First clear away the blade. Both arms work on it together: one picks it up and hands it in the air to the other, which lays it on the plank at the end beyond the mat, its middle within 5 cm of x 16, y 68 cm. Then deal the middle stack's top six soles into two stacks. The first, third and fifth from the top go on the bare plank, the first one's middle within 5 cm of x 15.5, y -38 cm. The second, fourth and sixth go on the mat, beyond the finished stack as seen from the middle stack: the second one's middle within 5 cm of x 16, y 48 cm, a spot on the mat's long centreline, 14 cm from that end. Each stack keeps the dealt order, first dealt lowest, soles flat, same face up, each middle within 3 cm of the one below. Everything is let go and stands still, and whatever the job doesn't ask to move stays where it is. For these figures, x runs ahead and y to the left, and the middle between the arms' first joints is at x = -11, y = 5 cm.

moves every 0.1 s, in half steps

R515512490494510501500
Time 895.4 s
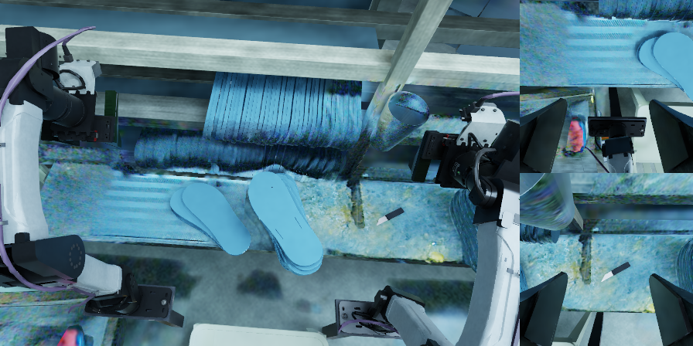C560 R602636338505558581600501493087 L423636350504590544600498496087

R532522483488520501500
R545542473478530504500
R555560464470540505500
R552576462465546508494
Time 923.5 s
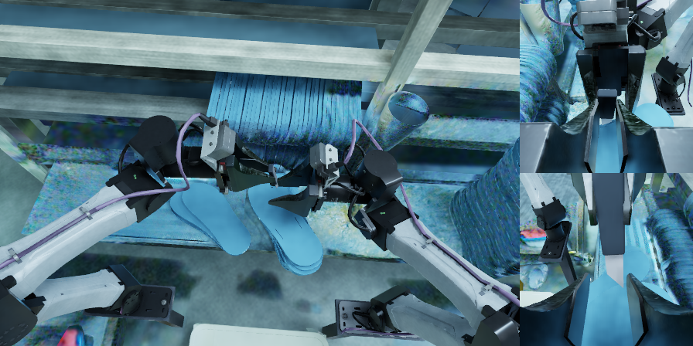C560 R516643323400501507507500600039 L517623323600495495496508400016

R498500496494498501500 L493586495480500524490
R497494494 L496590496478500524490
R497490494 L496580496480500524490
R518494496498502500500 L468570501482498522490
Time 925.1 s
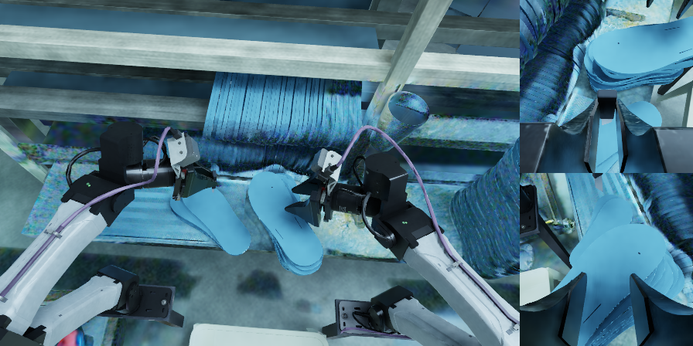C560 R527654325410529532535507593048 L484651336591532527528502404016

R522490500502518480505 L416566503482478536490
R522490498502518480507 L413558499482480536490
R524490497502518478507 L411550499482480536490
R522486498502516480500 L415546499483482534490
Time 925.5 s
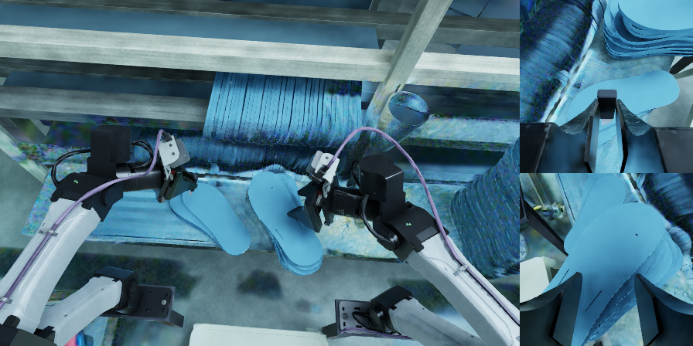C560 R529656323417541537544507590056 L472659339581546536539504408016

R522484498502516480506 L415548495479484534490
R524486495500518478506 L413552491476484537490
R521484494498516480500 L415548491476484535490
R521484494496518480507 L412546487476484535490
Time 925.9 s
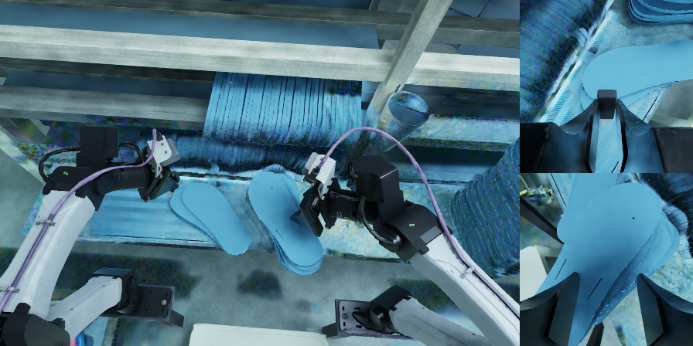C560 R531657322425552541550504586062 L459666341569560541548506412016

R521488492494518481507 L410544485474486535490
R519490492492518481505 L414540485473486533490
R519494490490518481507 L412540483471488533490
R519496490488520479507 L411540479471488533490
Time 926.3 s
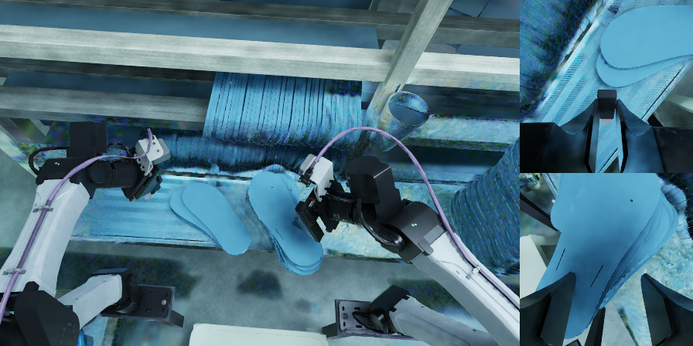C560 R534658320434562543556502583072 L446672343555572543555508417016

R519494490488520481500 L411538477471488531490
R517494488488520481507 L411536475469488531490
R519494488488520481506 L409534475469488531490
R517494486488520481500 L411532475469488531490
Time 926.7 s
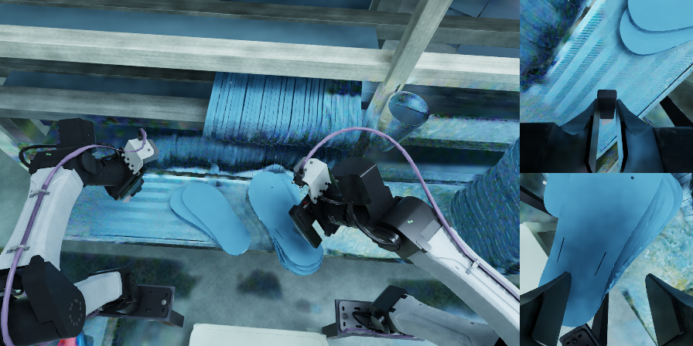C560 R535659317445572542562502578079 L432677345539582541560510421016

R516494484486520481507 L409532475467488530490
R516494482486520483507 L407530476467488530490
R516492482486520483500 L409528475467488528490
R516494480484520484500 L409528473467490528490
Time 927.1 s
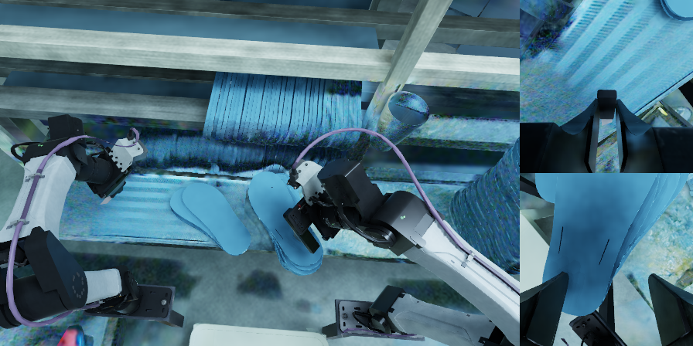C560 R536660314456580540568501573085 L418682346524590536565513425016

R514494478484520484500 L409528473467490528490
R514494476484520484500 L411526475469490527490
R515494472482520484500 L409526477468490525490
R515494472482520482500 L408524482470490525490
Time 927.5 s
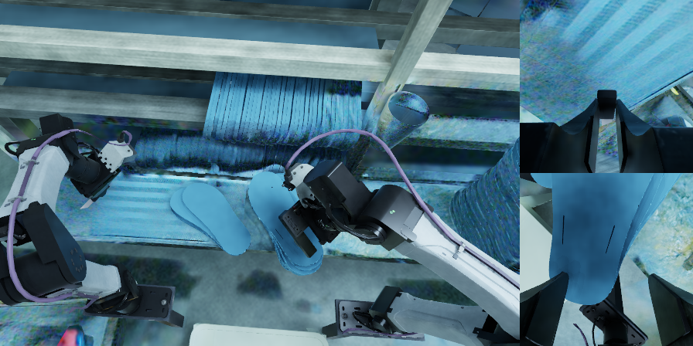C560 R537661310466587535573501568085 L404687346510596527568513428016

R513496472482520482500 L406522488472490525490
R513496468482520482500 L407524492474490525490
R512496465480520484500 L407524494474490525490
R512496465480520484500 L409522494474490523490
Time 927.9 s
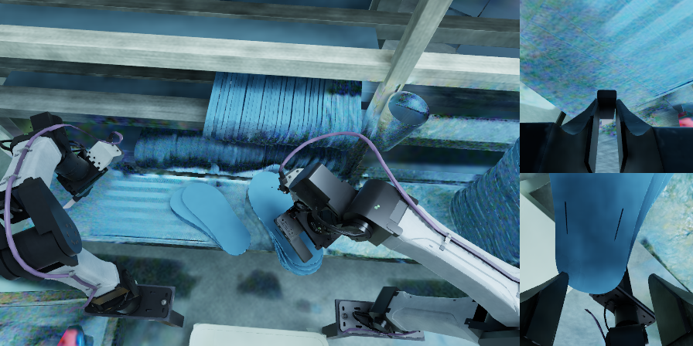C560 R537662305476593528578501562085 L391692348498598521570516431016

R512496463480520484500 L407524496476490523490
R510496459480520482500 L407524498476492523490
R510496459480520484500 L409524497476492521490
R508494461482520484500 L409528499476492519490
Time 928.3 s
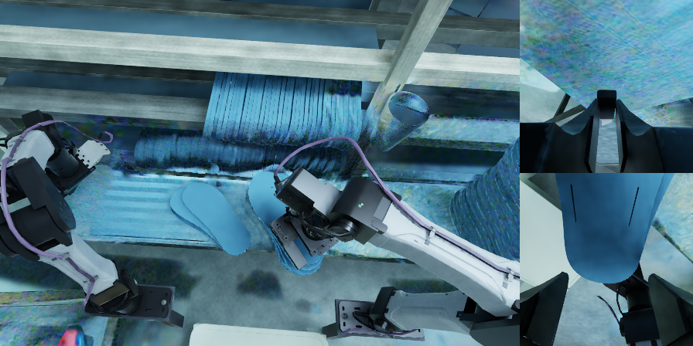C560 R536663301483596522582501557085 L379695351488598516572520433016

R510494463482518486500 L410530501478492518490
R509494467485516488500 L419530498480492516490
R510492477489512491500 L433540493481494512490
R508490485491508495500 L442550488481496508490
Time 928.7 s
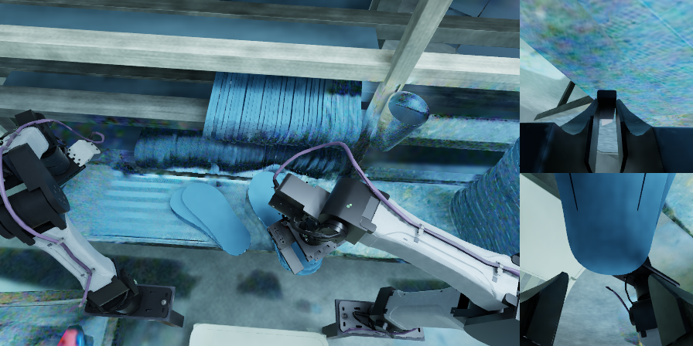C560 R536664297490598516586500551085 L366701354479597512573524436016

R507488489494506497500 L456556485482498504490
R507490491496504496500 L468556481484498502490
R507490491 L482542480486498499490
R507490491 L490536477486500499490
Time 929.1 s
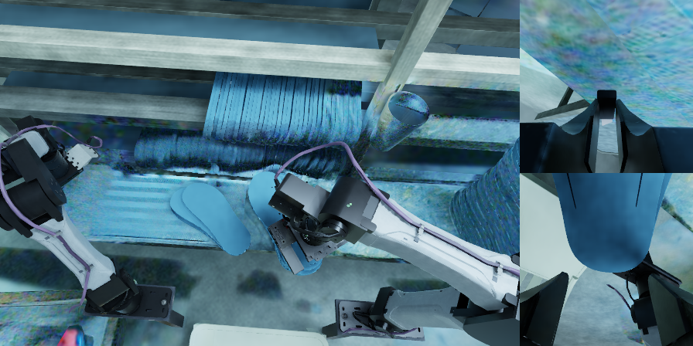C560 R537663296491598516587500549085 L361707356476596512573526436016

R505492493 L497530472484500498490
R503496494 L502528466481498496490
R502500496 L506528459479498494521
L508530457477498494521
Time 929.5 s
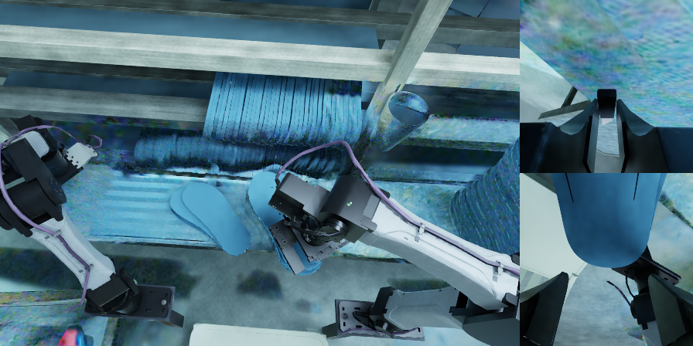C560 R538662296493599515587499549085 L360707358475596514572528437027

L508530457477498494518
L508530457477498492500
L510526459479498492500
L511516467483498494500
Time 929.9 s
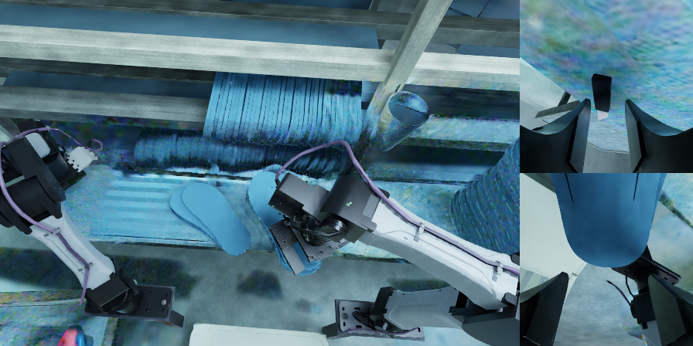C560 R538662296493599515587499549085 L359710355475596509573525436036

L511506475487500495500
L510488481491500495500
L506474485496500496500
L503464490
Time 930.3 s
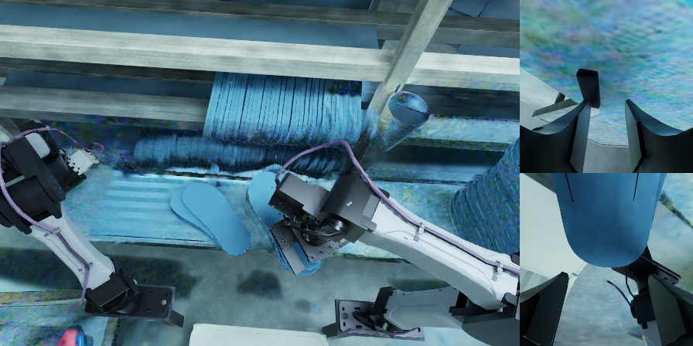C560 R538662296493599515587499549085 L360711352477597504573520435036

L503460494
L502454498
L500448502
L499442508508500501500
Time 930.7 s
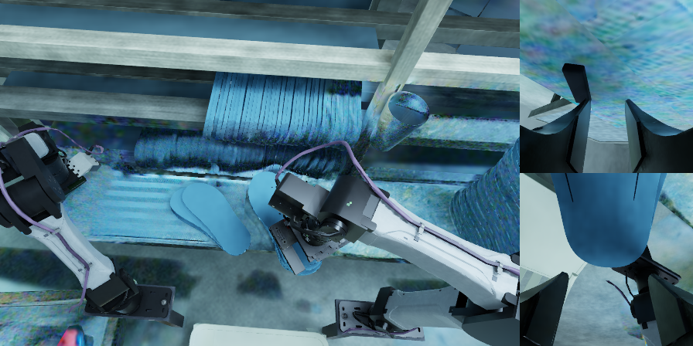C560 R538662296493599515587499549085 L362710349479598500574516434036

L495438513510500503500
L492432519515500505500
L488428521515500506500
L488434523515500506500
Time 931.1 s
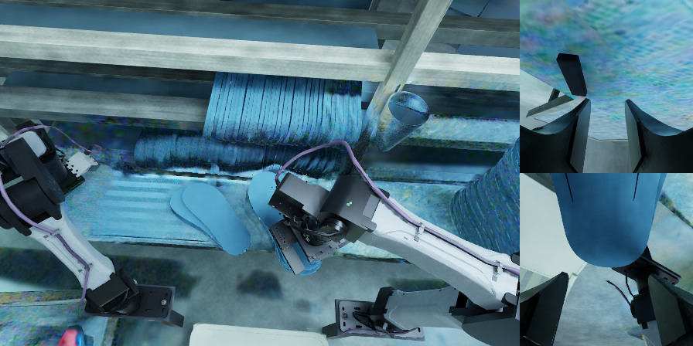C560 R538662296493599515587499549085 L362708348480598498574514434036

L490442523515500506500
L492448523515500506500
L492450521515500506500
L490450523515500506500
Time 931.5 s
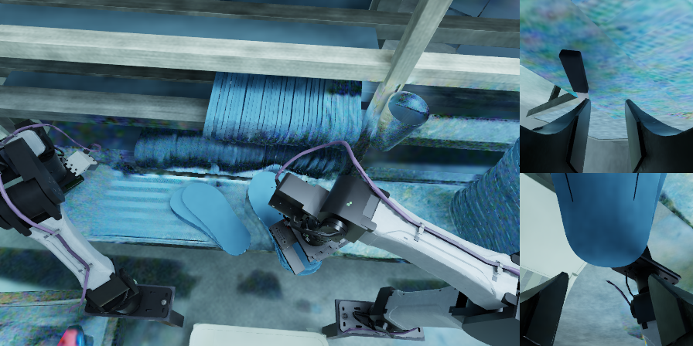C560 R538662296493599515587499549085 L362707348480598498574514434036

L490450523517500506500
L492456521515500506500
L496470517510500503500
L499490510
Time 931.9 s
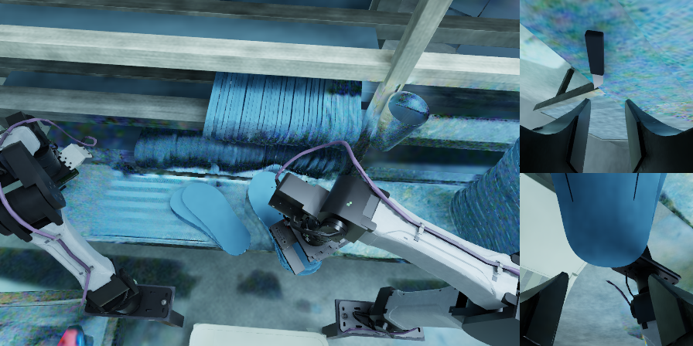C560 R538662296493599515587499549085 L360700351476597504573521435036

L502506504
L504510500
L504512500
L504510498
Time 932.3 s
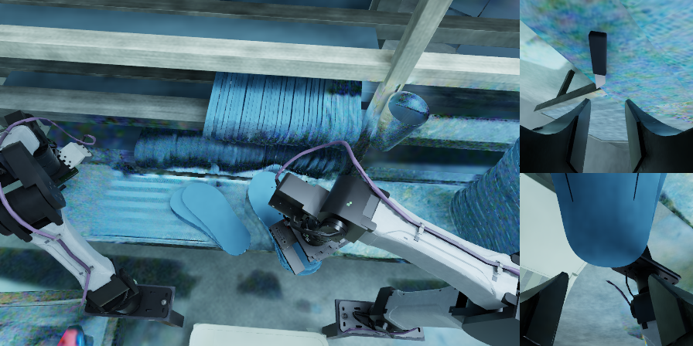C560 R538662296493599515587499549085 L360700351476597505573521435036

L502510498
L502510498
L502510498
L502508498
L502508498
L502508498
R492504505502496504500 L509486493498500498508
R483510512503494508500 L519466486498500498508
R485514512503494508500 L538448476500492496512
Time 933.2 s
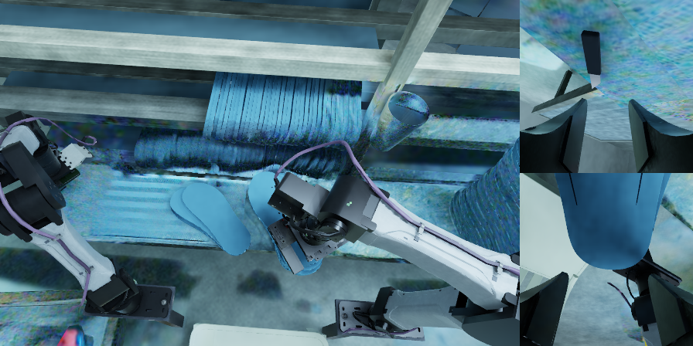C560 R537662296492598515587500549085 L361700350478597503573519435044

R491518509502494504500 L553430472504486496507
R499522506 L552424474508482497500
R504524504 L567434471510476495508
R506524503498496496500 L580456461509468489508
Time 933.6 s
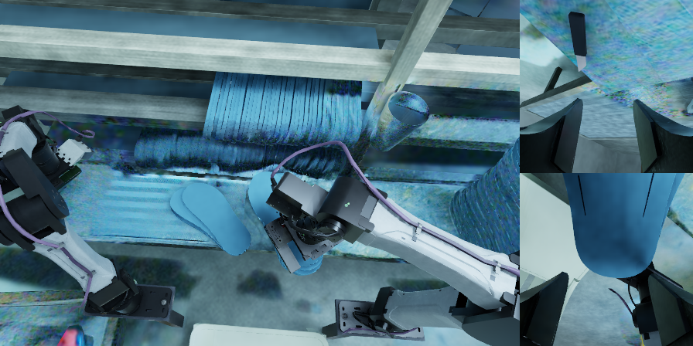C560 R534663297488598516586502551085 L368692346480598503579518442056

R508522501 L570474462505472489505
R507522505 L578478456505468485508
R505524508 L582478455506464485508
R505522508497498494500 L572478460505468487505
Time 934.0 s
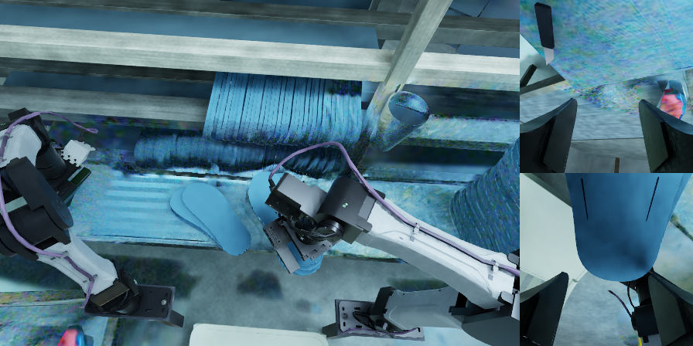C560 R534664298488598516585502553085 L377690340487599502588513454066

R505522512497500494500 L578474460507466487508
R505522514497500494500 L578478460507464487507
R505520514497500494500 L572482460505470487500
R505518512 L568480463505472487508
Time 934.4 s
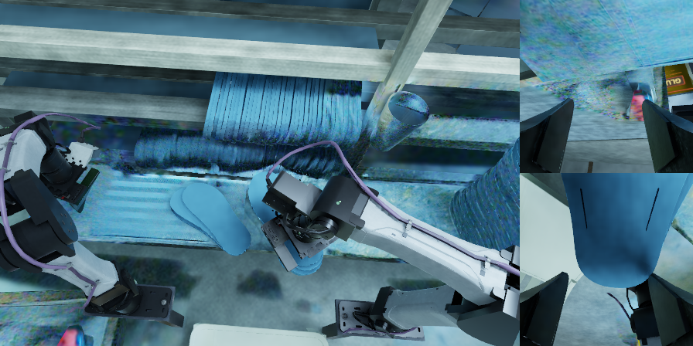C560 R533666299489598516585501553085 L386688336492600503594509468074

R505516512 L563482467505474489508
R505514512 L561486467505476489505
R505512512 L555486470505478491500
R505510510498502496500 L546488475503482492500
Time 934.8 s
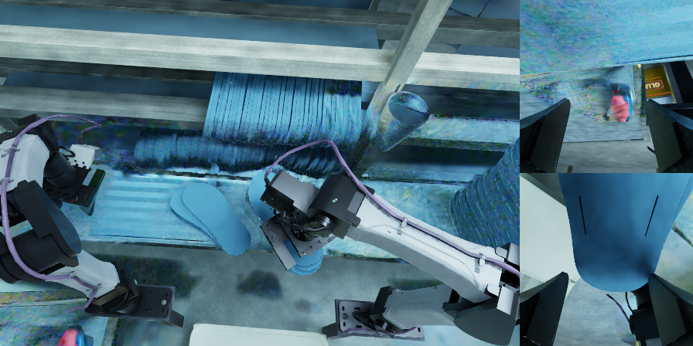C560 R533667300490598515584501554085 L392686333495600504597505477080

R505510508 L540488478503484494507
R507510507 L536490480503488494507
R507508507498504496500 L534490480504490496505
R507508509 L534490482504490496500
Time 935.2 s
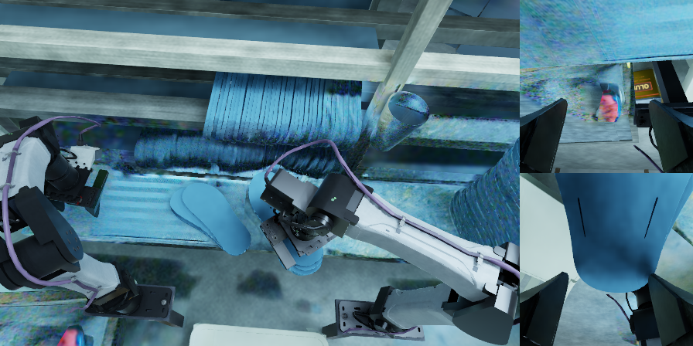C560 R533667300490598515585501553085 L396686331498600504599503484087

R505508508 L534490482502490496500
R505508506 L530492483502492496500
R503506506 L525492485502494496500
R503506506 L519492486
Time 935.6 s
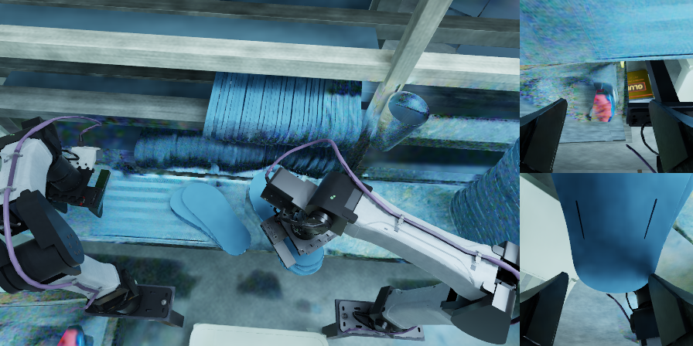C560 R533667300491599514585501552085 L398685330499600504599501487087

R502506504 L517492488
R502504504 L515492488
R500504504 L515492488
R500504504 L511494491
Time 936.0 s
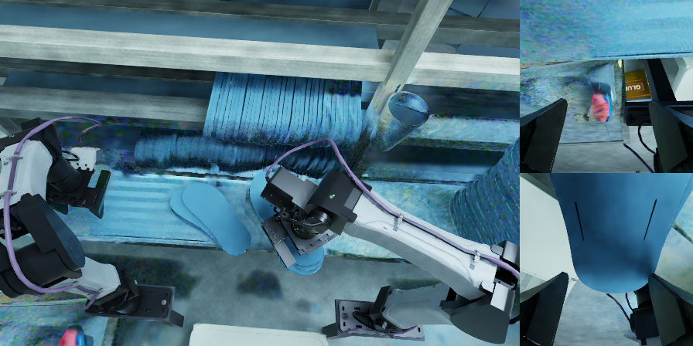C560 R534668300491599513585501552085 L399685329500600505599501488087

R500504504 L508498495
R500504504 L504502498
R500502502
hold
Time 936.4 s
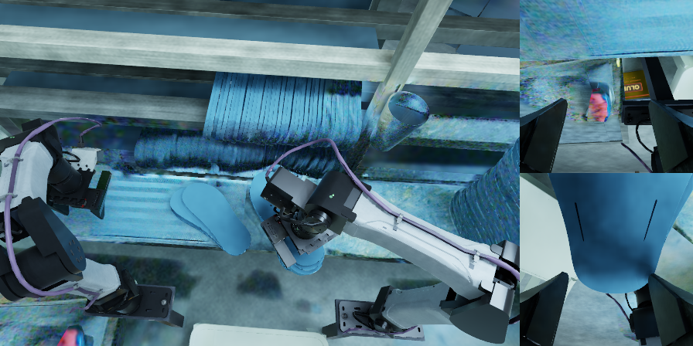C560 R534668300491599513585501552085 L400684328500600505599501489087

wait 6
R506498497500502498500
R511492491498504496500
R511492491500504498500
R513492491502506500500
R509496491502504502500
R507500493502502502500
R506500495
R504500498
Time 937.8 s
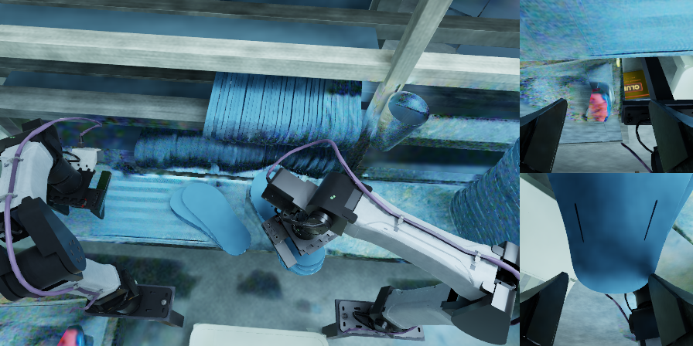C560 R534668300491599514585500552085 L400684328500600505599501489087

R502500502
R500500504
R500500504500502500500
R501500506
R501500506
R500500504
hold
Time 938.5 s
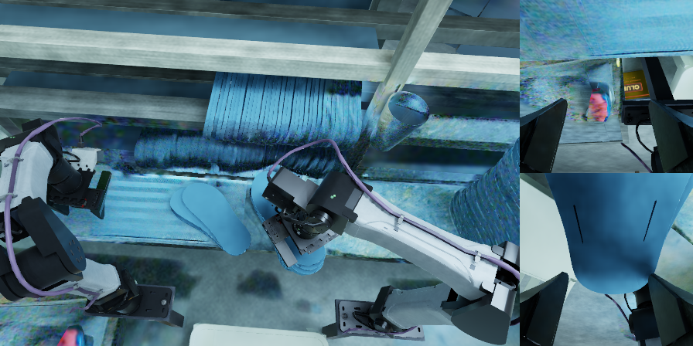C560 R534668301492599514586500552085 L400684328500600505599501489087

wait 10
R498494502
R498486502
R498478502
R498470504
R498472502
R502474500
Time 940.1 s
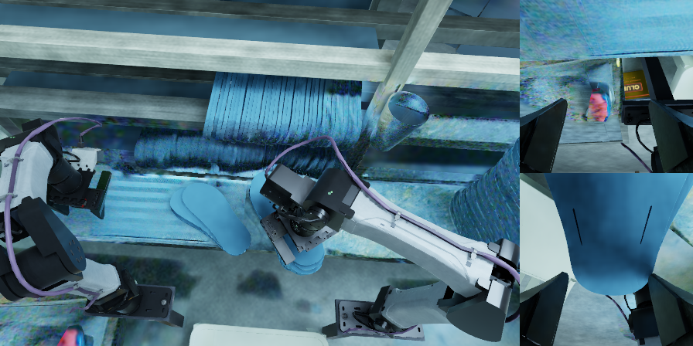C560 R533667302492599514586500552085 L400684328500600505599501489087

R506478495
R506478495
R508478495
R508478495
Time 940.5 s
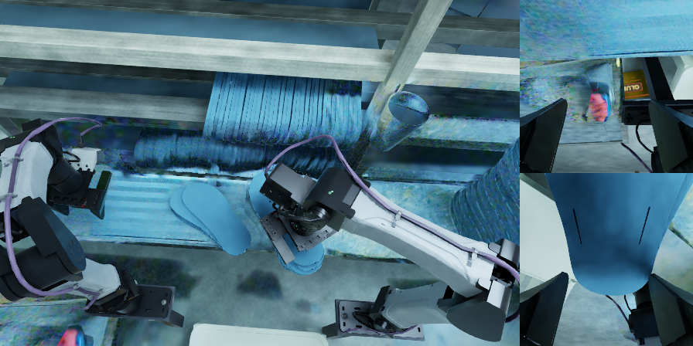C560 R533667302491599514586500552085 L400684328500600505599501489087

R506482495
R509486491
R511492491
R511494491
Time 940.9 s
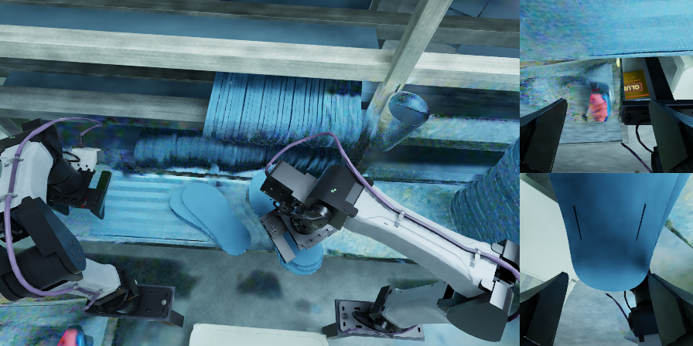C560 R533665302491599514586500552085 L400684328500600505599501489087

R507496493
R504496496
R500496498
R498496500
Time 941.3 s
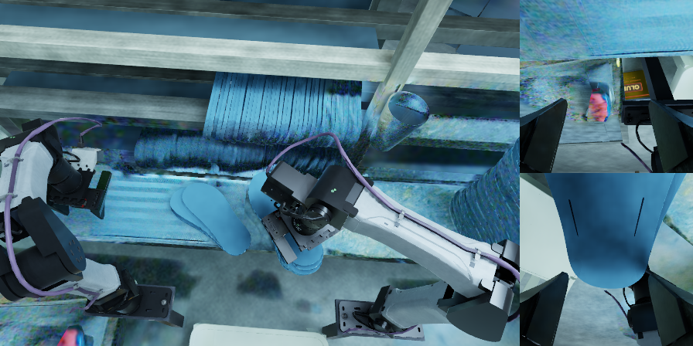C560 R534665302492599513586500552085 L400684328500600505599501489087

R498496500
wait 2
R499500494502504504500
R501504488502506504500
R502510484502504504500
R506520481
